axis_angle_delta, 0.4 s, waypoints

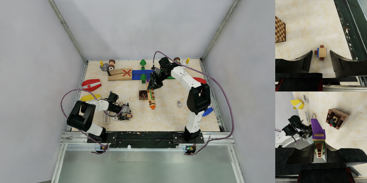R 314 -42 180, -6 70 -71, 11 -70 -70, 31. L 167 117 22, -17 -85 -50, -98 19 1, 66. Camera -156 12 972, 49 4 -87, 1 -100 -4

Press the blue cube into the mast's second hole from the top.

right rotation: -0.41 0.82 -0.40 0.1; gripper: 0.0
left position: 0.2 -0.1 -0.1; rotation: -0.24 -0.97 -0.04 0.3; gripper: 6.7
